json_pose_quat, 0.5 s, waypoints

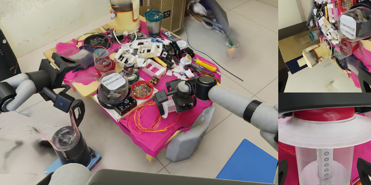R 539 -69 75, 23 18 -96, 88 38 29, 89. L 405 279 335, 73 -49 -47, -26 45 -86, 89. Camera -42 46 794, 65 4 -76, 7 -100 1
{"right": {"position": [0.539, -0.069, 0.075], "rotation": [0.047, 0.538, 0.829, 0.141], "gripper": 0.089}, "left": {"position": [0.405, 0.279, 0.335], "rotation": [0.293, -0.315, 0.798, -0.422], "gripper": 0.089}}

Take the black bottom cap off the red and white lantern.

{"right": {"position": [0.545, -0.064, 0.057], "rotation": [0.052, 0.537, 0.829, 0.148]}}
